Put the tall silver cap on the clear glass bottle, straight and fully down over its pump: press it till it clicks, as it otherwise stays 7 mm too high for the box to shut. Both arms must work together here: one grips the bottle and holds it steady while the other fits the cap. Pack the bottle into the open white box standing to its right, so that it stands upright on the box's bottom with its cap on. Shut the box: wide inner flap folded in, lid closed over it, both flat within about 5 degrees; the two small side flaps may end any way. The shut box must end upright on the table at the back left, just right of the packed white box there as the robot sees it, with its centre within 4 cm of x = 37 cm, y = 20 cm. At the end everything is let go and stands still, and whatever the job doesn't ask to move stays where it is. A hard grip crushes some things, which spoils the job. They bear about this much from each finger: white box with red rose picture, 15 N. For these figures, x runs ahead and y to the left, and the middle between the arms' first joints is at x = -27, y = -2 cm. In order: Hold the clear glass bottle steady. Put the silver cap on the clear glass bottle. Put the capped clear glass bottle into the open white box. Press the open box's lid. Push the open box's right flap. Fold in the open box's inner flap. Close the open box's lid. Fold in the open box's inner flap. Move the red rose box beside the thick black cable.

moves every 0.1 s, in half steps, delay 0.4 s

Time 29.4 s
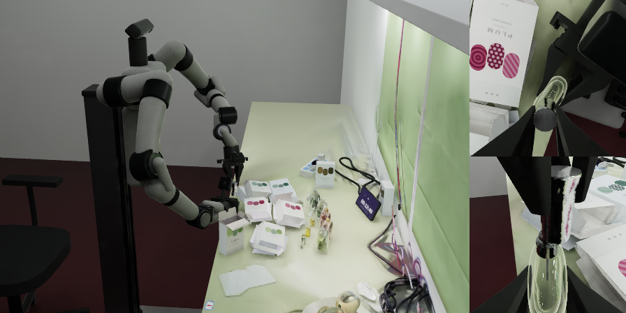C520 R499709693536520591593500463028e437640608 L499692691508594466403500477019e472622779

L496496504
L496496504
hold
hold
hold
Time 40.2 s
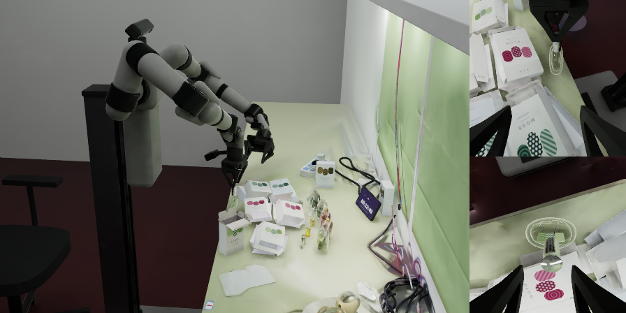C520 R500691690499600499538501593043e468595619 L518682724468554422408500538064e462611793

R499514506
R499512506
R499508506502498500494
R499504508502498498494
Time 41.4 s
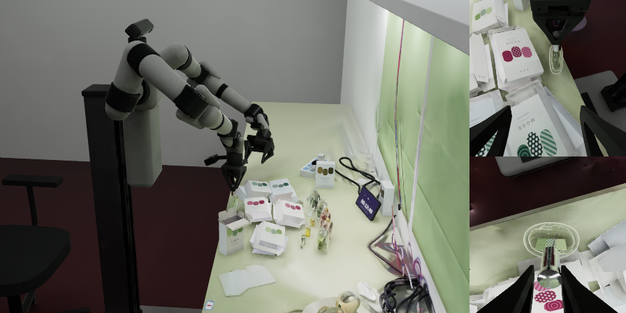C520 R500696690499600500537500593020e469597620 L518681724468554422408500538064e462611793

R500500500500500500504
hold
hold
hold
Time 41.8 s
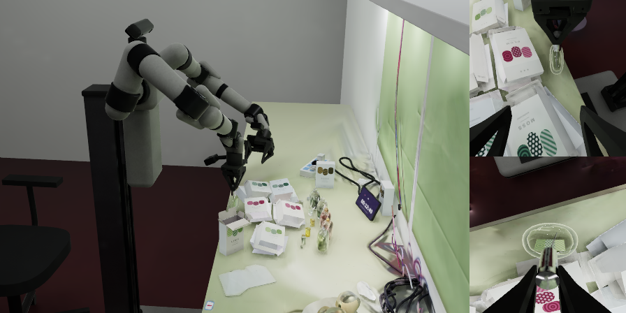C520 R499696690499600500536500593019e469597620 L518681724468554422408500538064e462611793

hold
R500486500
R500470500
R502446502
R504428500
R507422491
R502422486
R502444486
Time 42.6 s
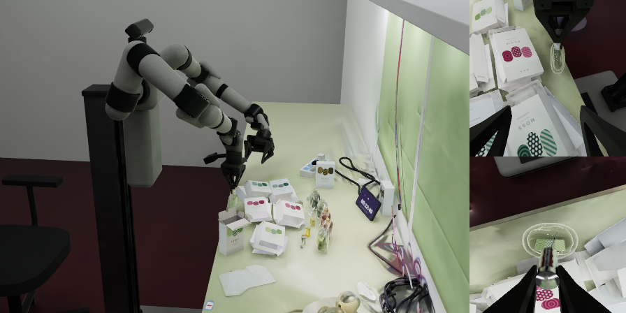C520 R499693691499600500536500593019e468595619 L518681724468554422408500538064e462611793

R503456468
R496460446
R499466452
R505470451
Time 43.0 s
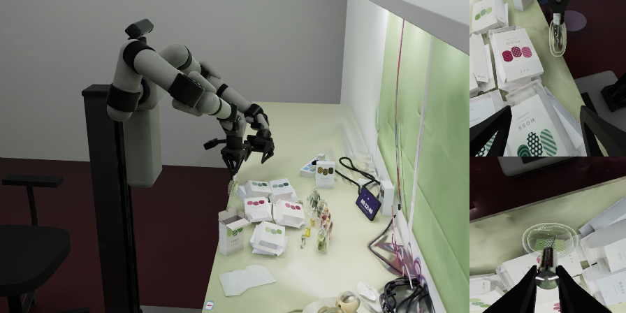C520 R500679690500600500536500593019e465587616 L518681724468554422408500538064e462611793

R498470446
R499468438
R505468433
R501466437
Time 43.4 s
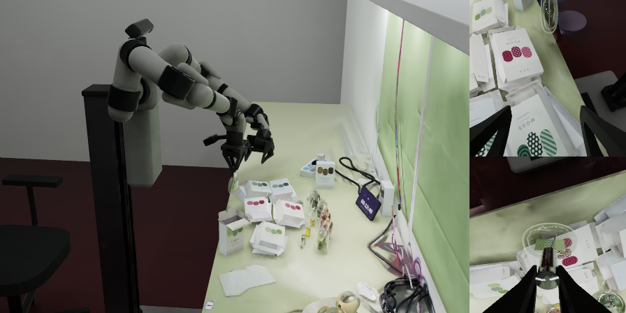C520 R499673679499600499536501593019e457580610 L518681724468554422408500538064e462611793

R502466439
R503468437 L501498490
R503468435 L502498482
R505468435 L502496478
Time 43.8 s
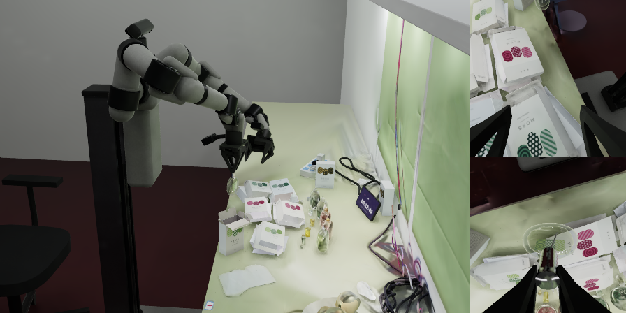C520 R498668666498600499535501593019e448575606 L518681724468554422408500538064e462611793

R507468435 L501498458
R505468435 L503496439
R504474447 L502492443
R504482465502506498500 L502492443
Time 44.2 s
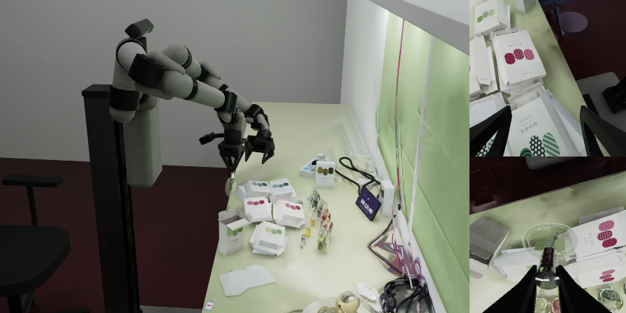C520 R498664655498600499535501594019e441571603 L518681722468553421407500538064e463612793

R504486477502506498500 L505496437
R504488481502506498500 L503494433
R505486475502516498500 L502490429
R503486472502522498500 L505494433
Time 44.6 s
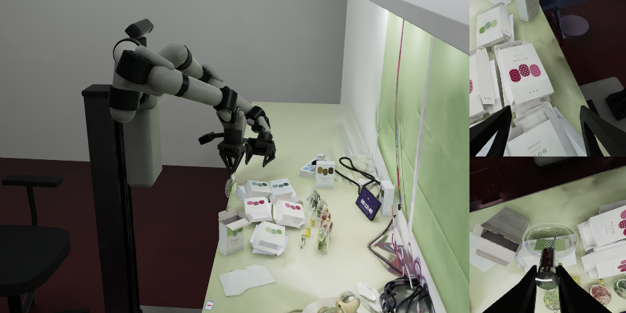C520 R498660642498600499537501593019e433569602 L519681711468553421407500537064e466614790

R503488470500522498500 L503494435
R500490466500526498500 L503492431
R498494462500530500500 L504494429
R496494462500528500500 L503494435
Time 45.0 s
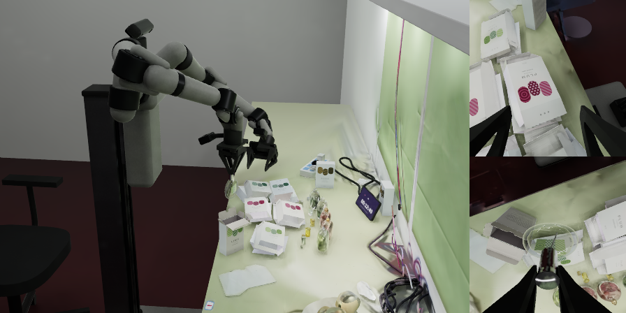C520 R498659639499600500543500590019e431568601 L519680699468553421407500537064e469616786

R496496464500526500500 L503494435
R498494464500528500500 L505496433
R498496466500526502500 L503496437
R497496472500522500500 L499500438
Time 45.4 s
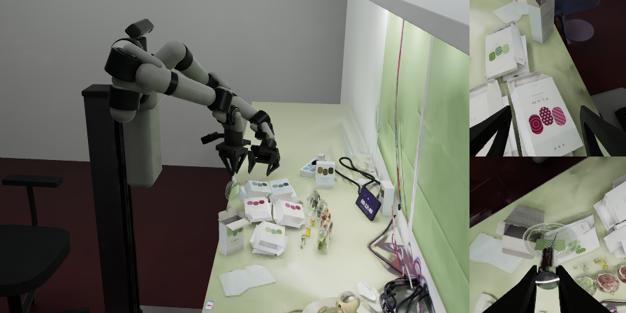C520 R499657632500600501558499581019e427567601 L520678685468553421408500538064e473620780

R495498476500520500500 L499504434
R497498486500512502500 L497504452
R498504484 L491508451498504502500
R497510476 L490516447498504502500
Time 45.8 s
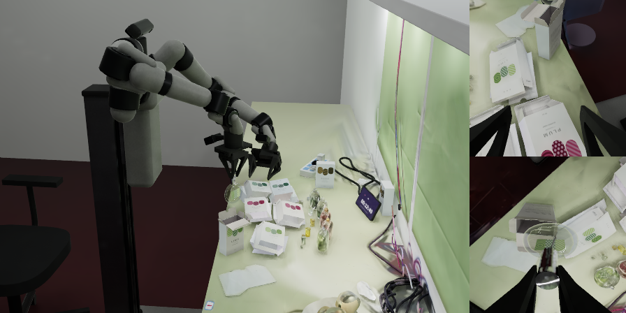C520 R499657626500600501571499570019e423566601 L520677671467552421408500538064e477623773

R496508482 L487512457
R500502496 L480514460498506504500
L484520467498504502500
L481522470498504504500
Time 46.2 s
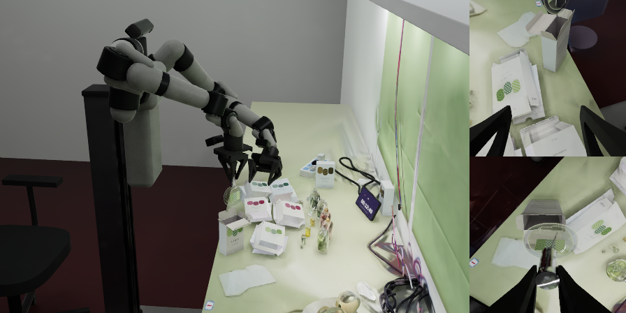C520 R498659621499600501577501564019e422566600 L520678659466551421408501540064e480627766

L479514472498506502500
R502496498 L485510477
L488510483498504502500
L491510487
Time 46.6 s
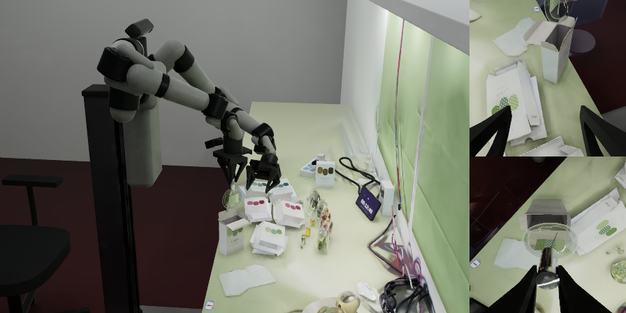C520 R498659621498600501577501564019e422567600 L517680652464549421409500542064e481630760

L491510491
L493506491500504500500
L493510493
L491510493
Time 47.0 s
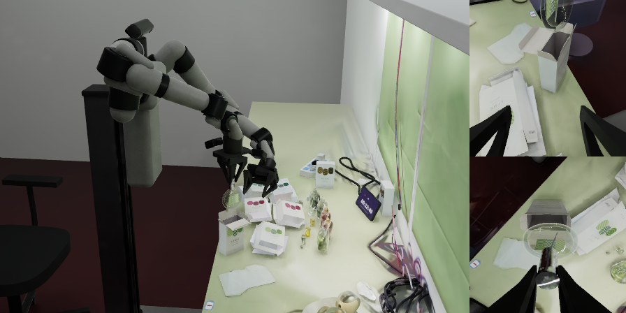C520 R498659620499600501576500564019e422567600 L514682647461547421410500544064e481632756

L491508493
L491506495
L496506498
L498506502
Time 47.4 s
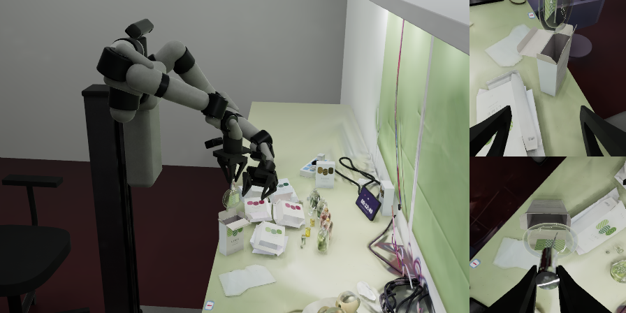C520 R498659620499600501576500565019e422567600 L513683645461547421411500545064e481633755

L500506502
L500506502
L498506502
L498504502
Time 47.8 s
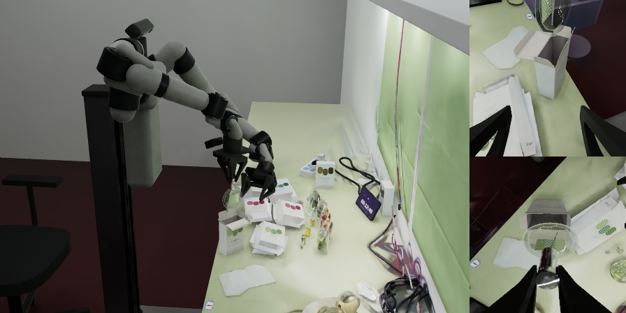C520 R498659620499600501576500565019e422567600 L512683644460547421411500545064e481634754

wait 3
R500510496500502500500
R499520490
R495530490
R493536495
R492536501
R496534502
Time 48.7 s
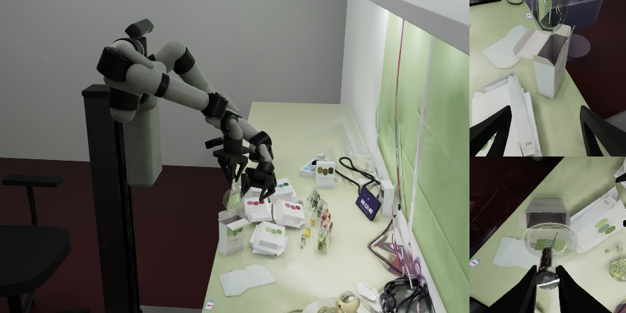C520 R498659620500600501577500564019e422567600 L512683644460547422411500546064e481634754

R497532506
R498530504
R496530502
R496530502
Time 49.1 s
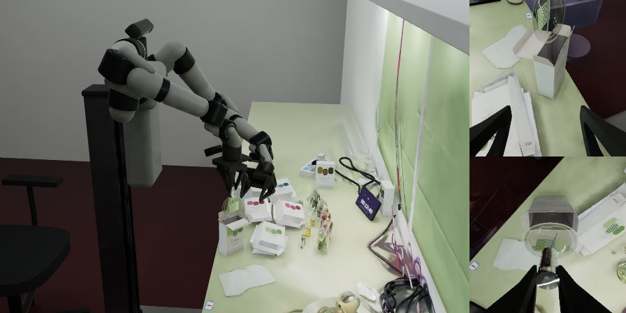C520 R497665618500600501577500564019e423568600 L512684644460547422411500546064e481634754

R496532504
R496534504
R496538504
R496540504
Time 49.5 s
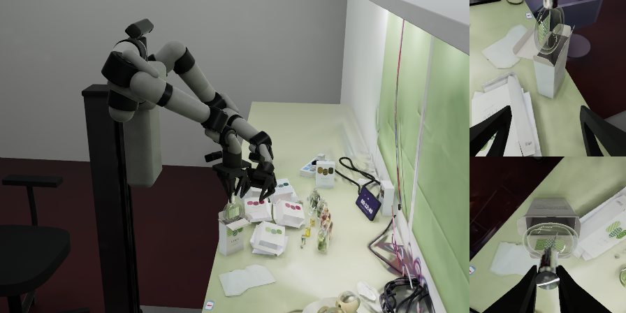C520 R497669618500600501577499564019e426570599 L512684644460547422411500546064e481634754

R496548502
R496556504
R494556505
R493548507
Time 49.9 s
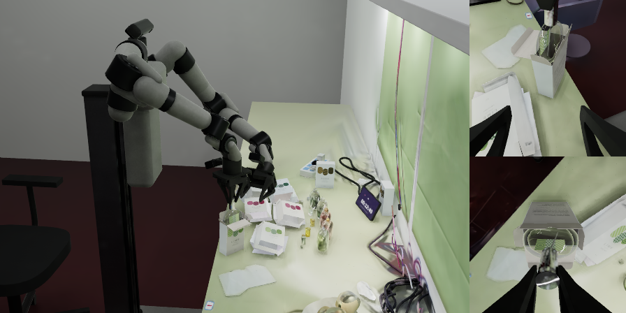C520 R497676618500600501577500564019e429573599 L512684644460547422411500546064e481634754

R496538504
R498524504
R496522504
R498522504
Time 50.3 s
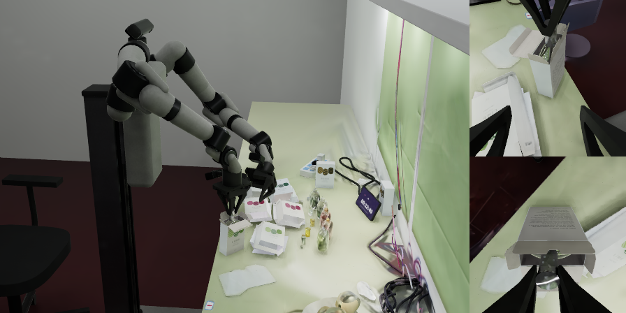C520 R497685618500600501577500564019e432577598 L512684644460547422411500546064e481634754

R496522502
R496516504
R496514504
R498516502
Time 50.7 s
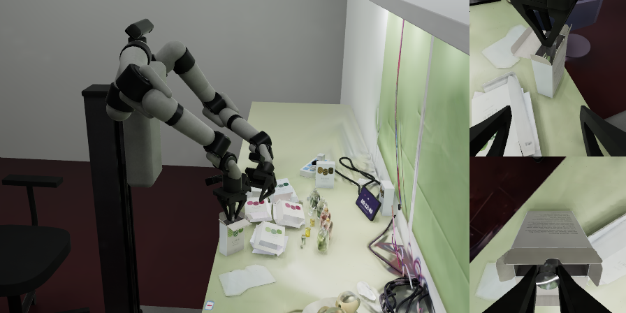C520 R498689618500600501577500564019e435579598 L512684644460547422411500546064e481634754

R496518502
R496516504
R496512504
R496510502
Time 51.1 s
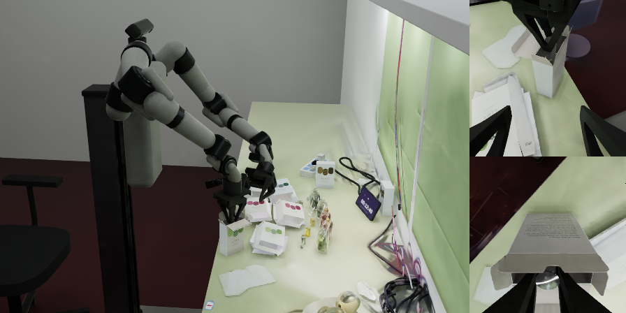C520 R497691618500600501577500564019e436580598 L512684644460547422411500546064e481634754

R496508502
R496506504
R496506504
R496506504
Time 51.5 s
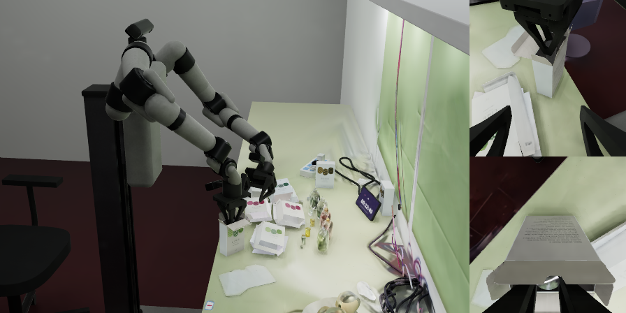C520 R497693618500600501577500564019e436581598 L512684644460547422411500546064e481634754

R498504504
hold
hold
hold
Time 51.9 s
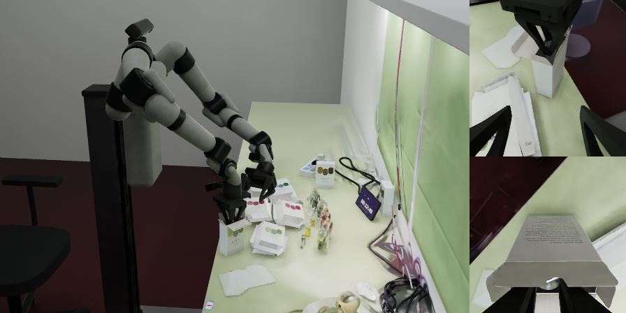C520 R497693618500600501577500563019e437581598 L512684644460547422411500546064e481634754

hold
R500500500500502500534
R500500500500502500534
R498500500500500500523
R498500500500500500505
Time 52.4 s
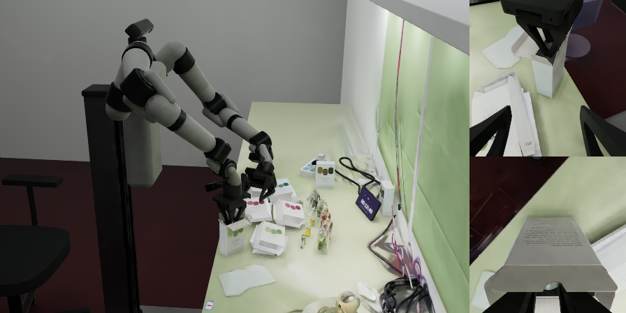C520 R497694618499600501577500564019e437582598 L512684644460547422411500546064e481634754

hold
hold
hold
R500500500500496500500
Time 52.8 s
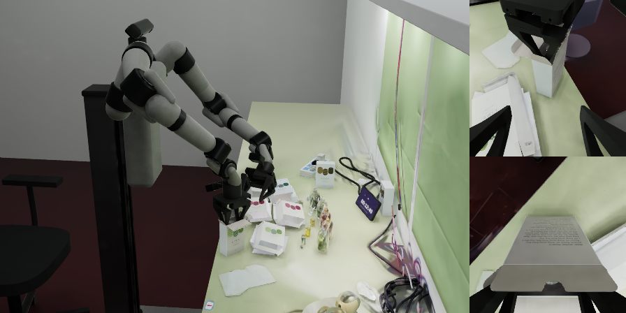C520 R497694618500600501578500563050e437582598 L512684644460547422411500546064e481634754

R500500502500490500500
R500496504500480500500
R503494506500474500500
R506494503500470498500
R506494501500468498500
R506494499500466500500
R508494499500464500500
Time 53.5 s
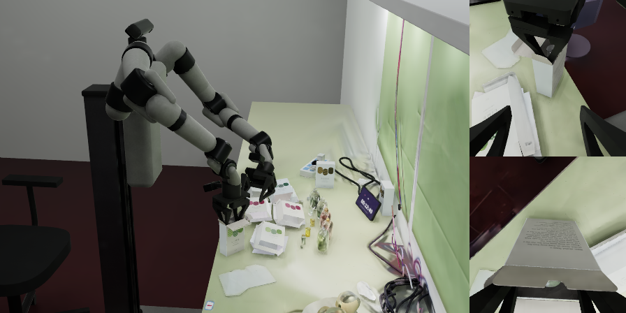C520 R497694619499600501572500570050e437582598 L512684644460547422411500546064e481634754

R510494499500464498500
R512492499500466496500
R510492501500466498500
R510492501500468498500
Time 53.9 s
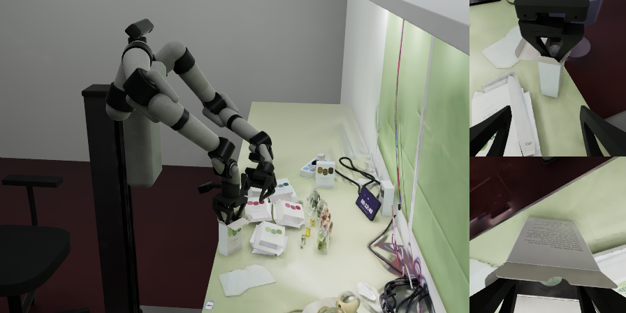C520 R496693619498600501553500585050e439582599 L512684644460547422411500546064e481634754

R510494501500474498500
R508494501500480498500
R508496501500490498494
R508496501500498498494
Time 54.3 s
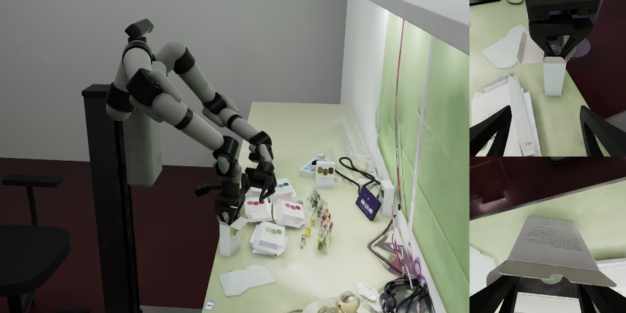C520 R496693619498600501531500595050e441582600 L512684644460547422411500546064e481634754

R508496501500498498489
R508496501500498500489
R508496501500498500490
R506496501
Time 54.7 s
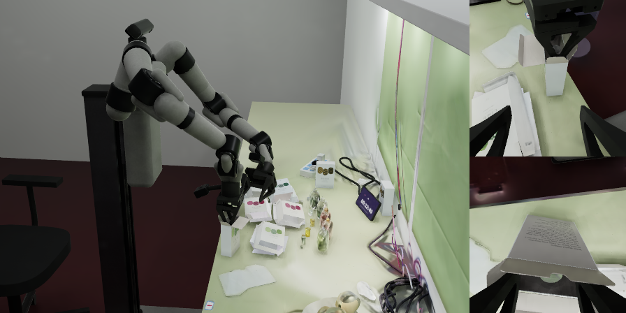C520 R496693619499600500521500598047e442582600 L512684644460547422411500546064e481634754

hold
hold
hold
hold
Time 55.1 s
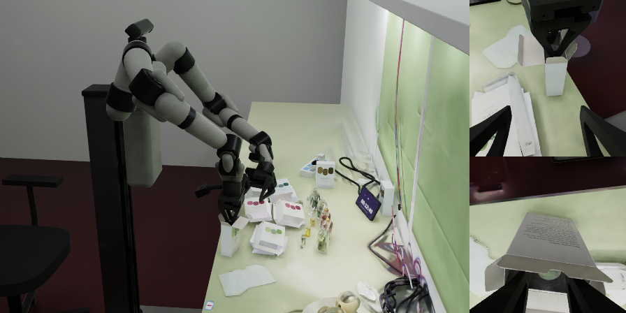C520 R497692619499600500520500598032e442582600 L512684644460547422411500546064e481634754

R502488500
R502478500
R504474500500504498500
R500476502500508498500
R498478498498516496500
R498478496497522494500
R494478497497528492500
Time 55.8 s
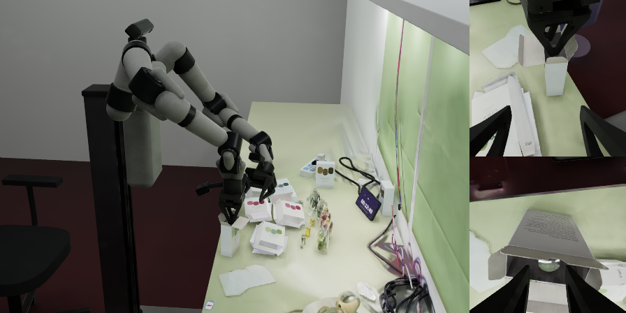C520 R498689620500600501520500598032e441580600 L512684644460547422411500546064e481634754

R489478495495530492500
R490480497498524496500
R494484497498520496500
R494494497498512498500
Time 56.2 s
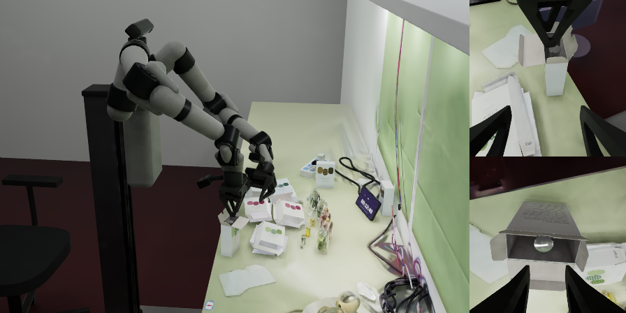C520 R499684620505600499533499594032e437577600 L512684644460547422411500546064e481634754

R490502499
R490504499
R490504499
R490504499
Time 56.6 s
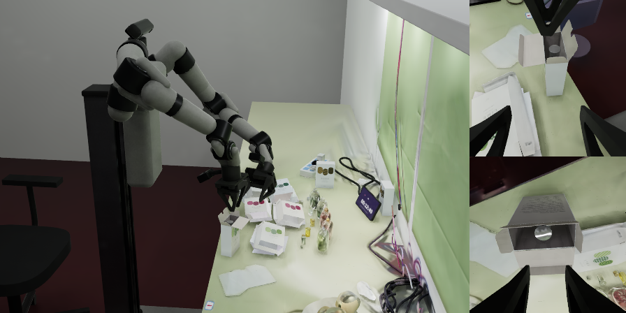C520 R499680620509600497544499590032e433574599 L512684644460547422411500546064e481634754

R490504499
R494504499
hold
hold
R492502501498500496500
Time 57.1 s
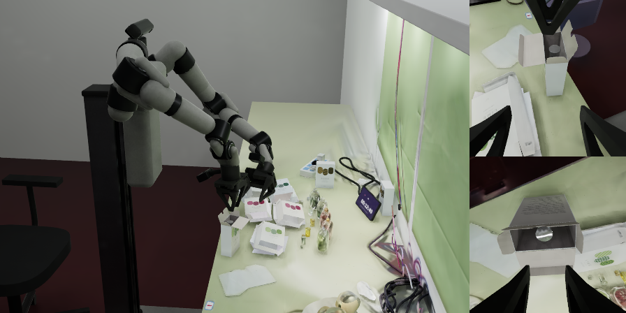C520 R499680619508600497545499589032e432574599 L512684644460547422411500546064e481634754

R488502503495498490500
R479502506490494481500
R477498507487492471500
R469498511486492467500
R473496509486492463500
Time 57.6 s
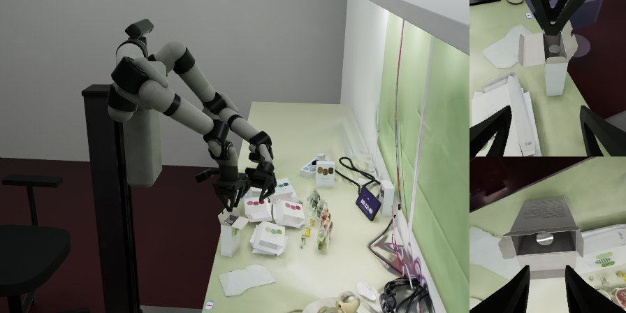C520 R497681620509599496546500589032e430574599 L512684644460547422411500546064e481634754

R473496511486492463500
R471498511486492463500
R481500510489492471500
R487506507492494479500
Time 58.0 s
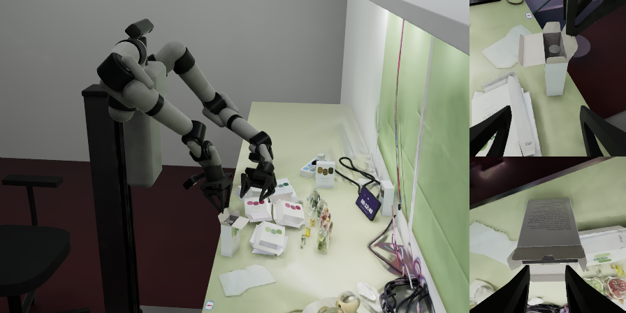C520 R491682622529595486542500591032e421572599 L512684644460547422411500546064e481634754

R496522504495496487500
R493544507
R500544504e529536487
R506534499e519532488
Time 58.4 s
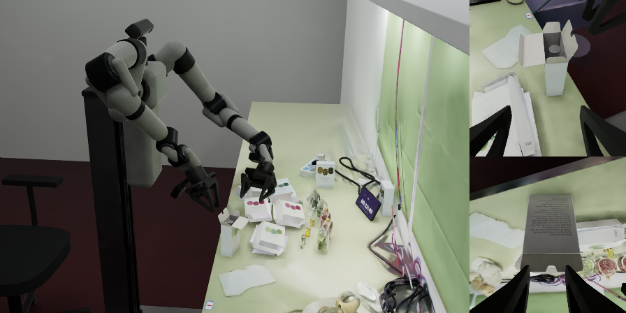C520 R485682623550584480538500592032e415572599 L512684644460547422411500546064e481634754

R517510492
R525494489
R542480483
R544478483
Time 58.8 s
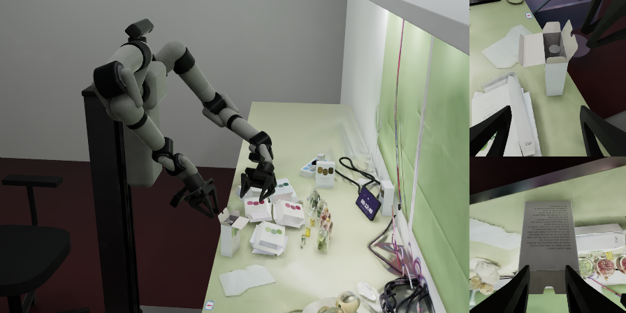C520 R485688624553582479538499593032e419577598 L512684644460547422411500546064e481634754

R539492488
R537500488
R528504495
R520506500
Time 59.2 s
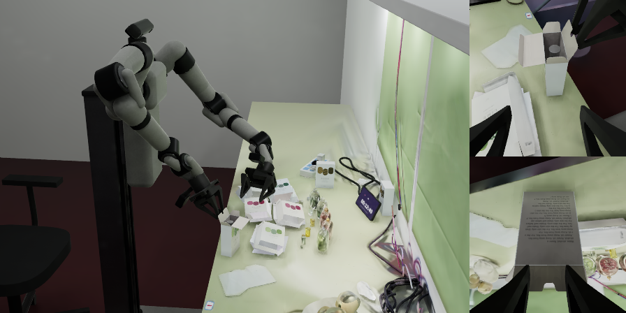C520 R490687622552582479538500593032e420577597 L512684644460547422411500546064e481634754

R518508498
R518506498
R516506500
R512506501
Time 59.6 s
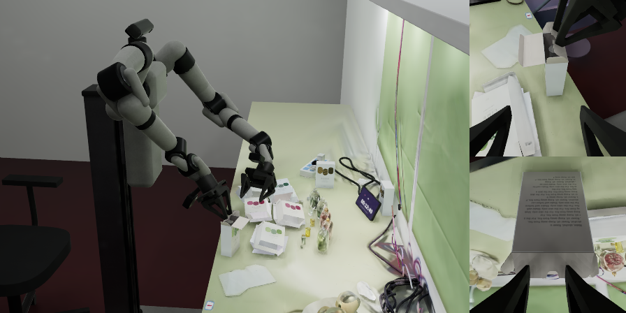C520 R495687619553582478538500592032e422578597 L512684644460547422411500546064e481634754

R512506501
R510508501
R510508503
R508506503
